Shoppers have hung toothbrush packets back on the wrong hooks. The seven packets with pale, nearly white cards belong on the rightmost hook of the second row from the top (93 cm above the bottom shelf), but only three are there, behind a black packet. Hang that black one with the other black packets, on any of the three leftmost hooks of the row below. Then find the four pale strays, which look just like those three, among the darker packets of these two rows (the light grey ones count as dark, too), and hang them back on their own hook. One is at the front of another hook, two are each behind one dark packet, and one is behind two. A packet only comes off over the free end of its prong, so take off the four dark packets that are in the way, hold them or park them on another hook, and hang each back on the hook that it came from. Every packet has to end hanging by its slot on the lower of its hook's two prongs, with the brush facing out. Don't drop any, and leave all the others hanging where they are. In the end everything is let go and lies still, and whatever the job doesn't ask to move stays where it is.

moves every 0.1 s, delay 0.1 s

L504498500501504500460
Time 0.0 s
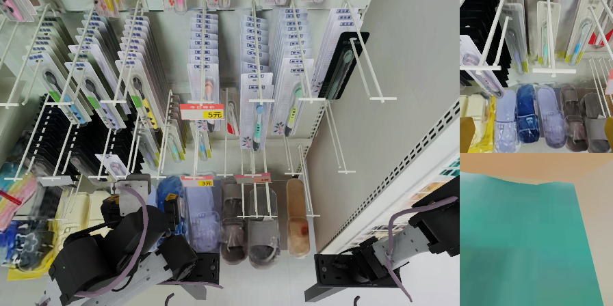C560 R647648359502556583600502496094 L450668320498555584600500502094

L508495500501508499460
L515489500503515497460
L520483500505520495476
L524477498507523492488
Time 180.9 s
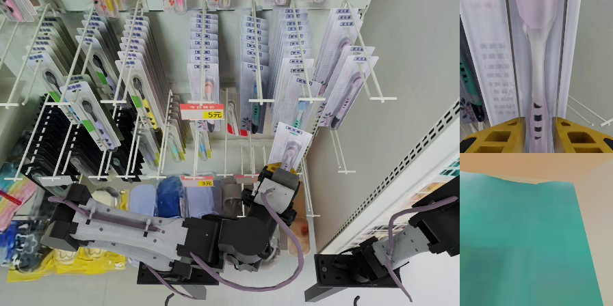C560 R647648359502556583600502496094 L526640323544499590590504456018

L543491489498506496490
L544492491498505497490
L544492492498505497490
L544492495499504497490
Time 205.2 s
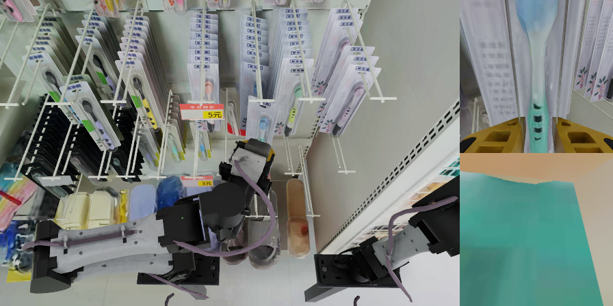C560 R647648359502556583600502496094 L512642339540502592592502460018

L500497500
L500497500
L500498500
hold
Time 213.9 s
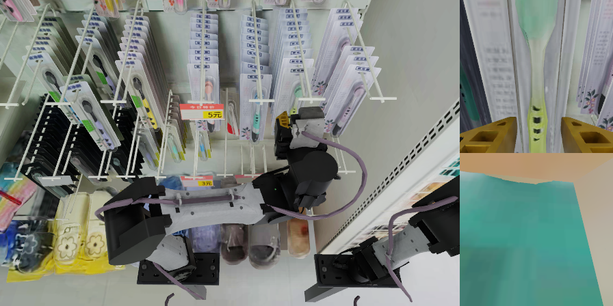C560 R647648359502556583600502496094 L530641356494499600600499506031

L497503504499499503500
L499502502
hold
hold
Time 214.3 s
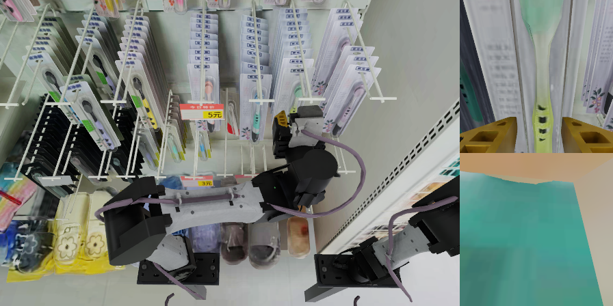C560 R647648359502556583600502496094 L529641357493500600600501507031

hold
hold
hold
hold
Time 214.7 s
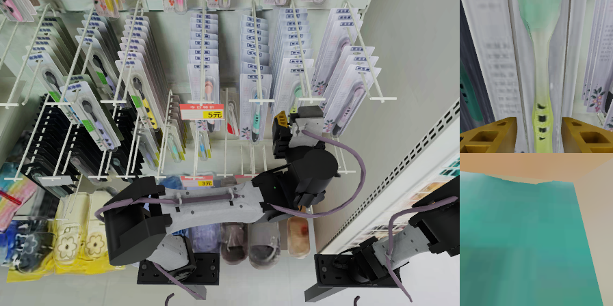C560 R647648359502556583600502496094 L529641357493500600600502507031

L500499500500500500469
L500499500500500500469
L500500500500500500483
L500499500500500499483
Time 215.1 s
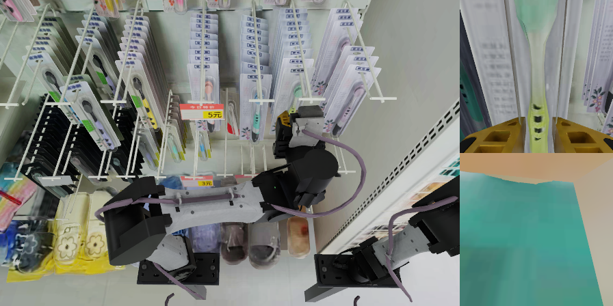C560 R647648359502556583600502496094 L529641357493500600600502507018

L500500500500500499483
hold
hold
hold
hold
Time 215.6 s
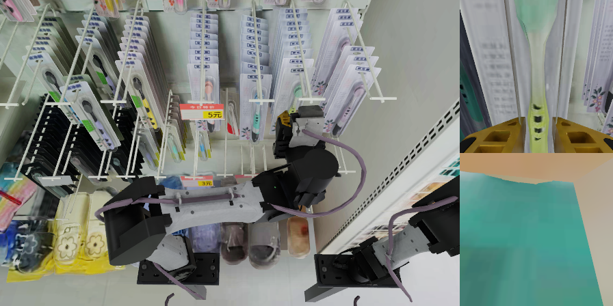C560 R647648359502556583600502496094 L529641357493500600600502507018

L504498496501503500490
L507497492501507500490
L507498484500512501490
L505500476500515502490
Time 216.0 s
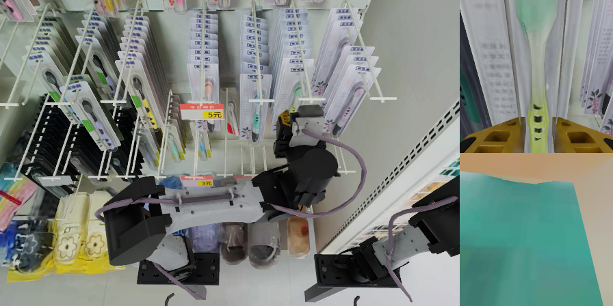C560 R647648359502556583600502496094 L530641357496500600600501504018

L502500470500518501490
L500500469500519501490
L500502469500519501490
L501503469500519501490
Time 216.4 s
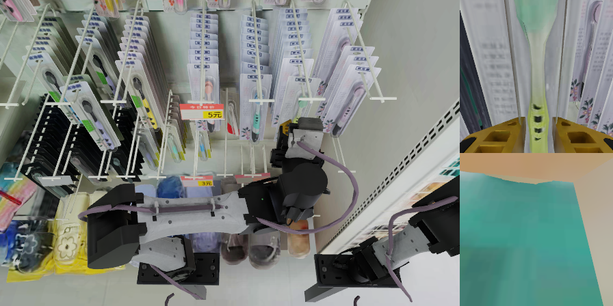C560 R647648359502556583600502496094 L530640348513500599599501487018

L500503472500517501490
L499503475500514501490
L497503476501512501490
L496503476501510501490
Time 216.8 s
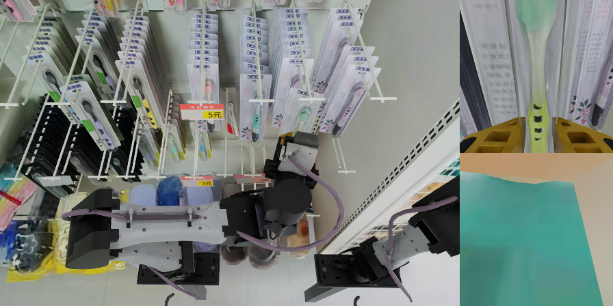C560 R647648359502556583600502496094 L530640340527500596596501473018

L489502470501509502490
L483503465501508503490
L474506467501508503490
L468509473502506503490
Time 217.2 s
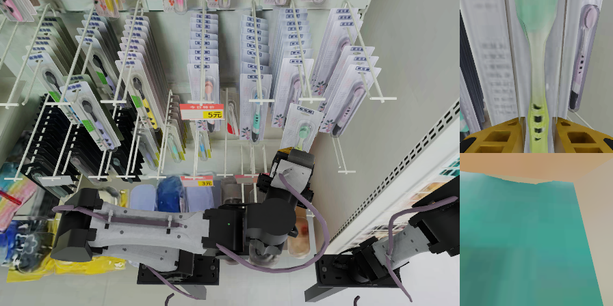C560 R647648359502556583600502496094 L526638328540499591591500460018

L464511485501506502490
L463512493501506502490
L467511507500502501490
L475510515500500501490
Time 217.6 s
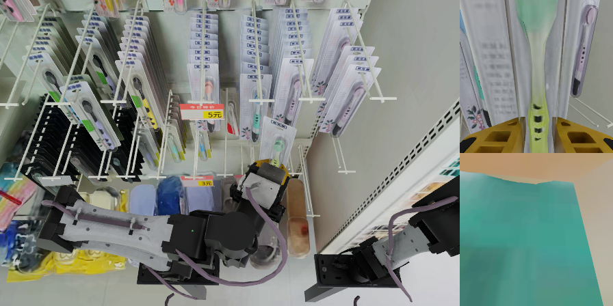C560 R647648359502556583600502496094 L515639326544499590590499456018

L488512513
L500512513500499502490
L507512513500498503490
L509512512500498503490
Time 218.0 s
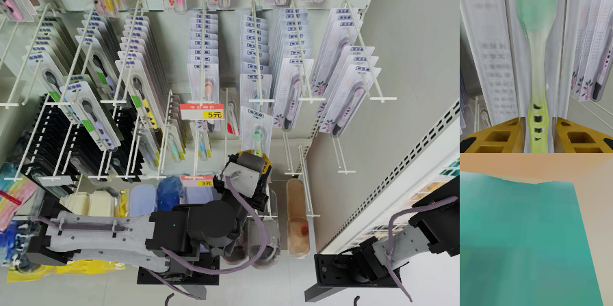C560 R647648359502556583600502496094 L510639332538499592592499462018

L506509510500499502490
L502505508
L500504508
L499502507500501500490
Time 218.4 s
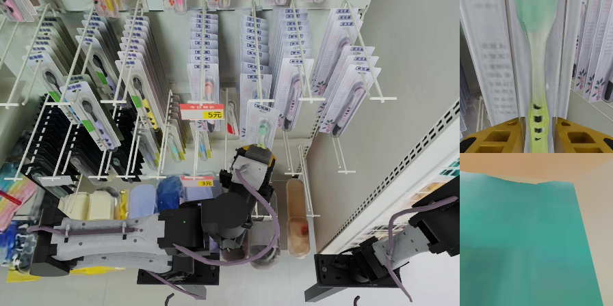C560 R647648359502556583600502496094 L512641336535500594594502465018

L500502506
L500501506500501500490
L500500504
hold
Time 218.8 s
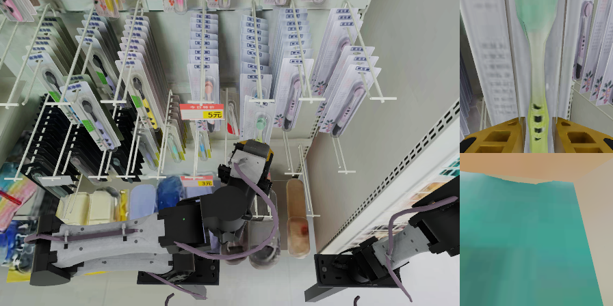C560 R647648359502556583600502496094 L511641338534500594594502466018

hold
hold
hold
hold
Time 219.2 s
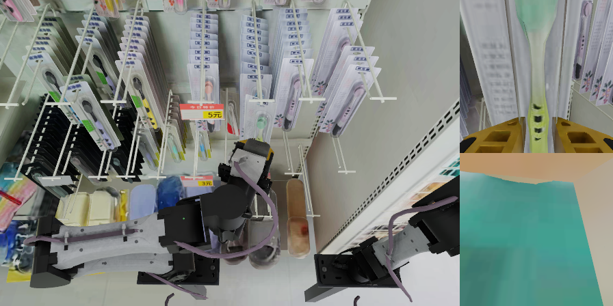C560 R647648359502556583600502496094 L511641338535501594594502465018

hold
L499500502
L499500503
L500500504500501499490
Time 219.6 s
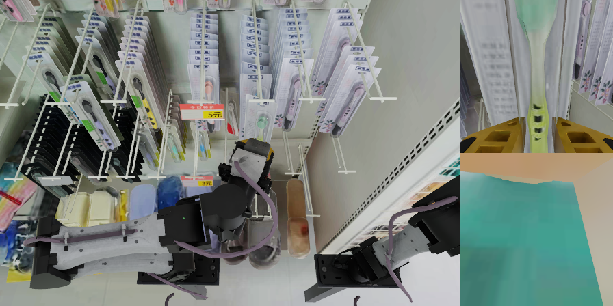C560 R647648359502556583600502496094 L511641339535501594594502465018

L501500505
L502500505500502499490
L502500504500503499490
L503500504500503500490
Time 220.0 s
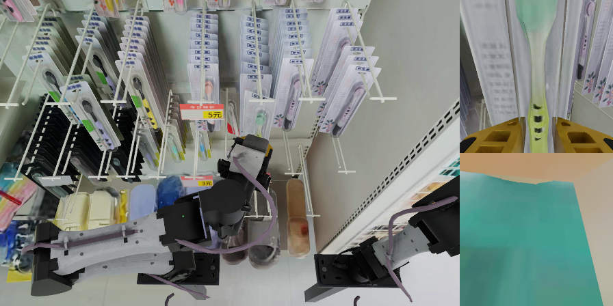C560 R647648359502556583600502496094 L511641341536501593593502464018

L503500504500503500490
L503500504500504500490
L505500504500505500490
L505500505500506500490
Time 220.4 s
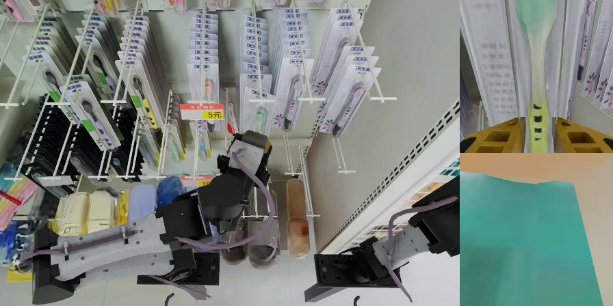C560 R647648359502556583600502496094 L511641343538501593593502462018

L505499505500507500490
L505500503500506500490
L503499502501504500490
L501500503
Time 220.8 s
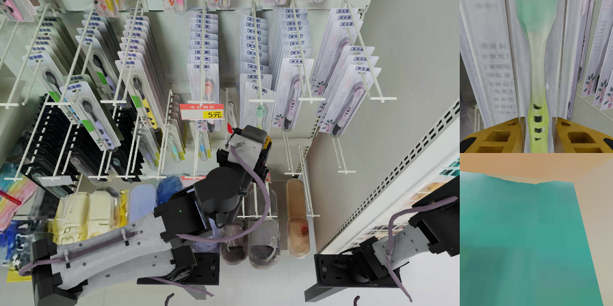C560 R647648359502556583600502496094 L511641345541501591591502459018

L498500506
L497500506
L499500504
hold
